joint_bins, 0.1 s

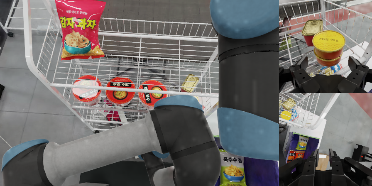R joints -179 -112 117 -107 -123 -23, 373 -247 361, 19 -54 -82, 28 -77 57, 22. L joints -250 -7 108 -244 -56 -23, 450 -194 -198, 75 -43 -50, -50 -86 0, 85. Camera 149 7 756, 36 3 -93, 7 -100 0

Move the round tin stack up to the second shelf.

128 128 128 128 128 128 66 128 128 129 128 128 128 254
